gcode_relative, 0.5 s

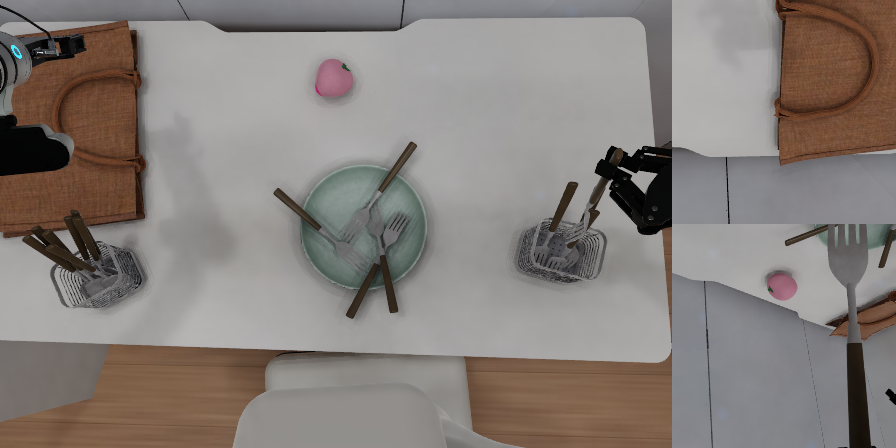R 307 -246 383, 61 72 -33, -74 66 10, 13. L 506 389 303, 58 20 -79, -11 98 17, 61. Camera 158 -9 889, 18 6 -98, -1 -100 -6

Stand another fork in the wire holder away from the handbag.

T1 G91 G1 X-5.7 Y-45.2 Z-23.5 A7.4 B1.5 C-8.7 S10.2
T2 G91 G1 X0.0 Y0.0 Z0.0 A0.0 B0.0 C0.0 S62.0
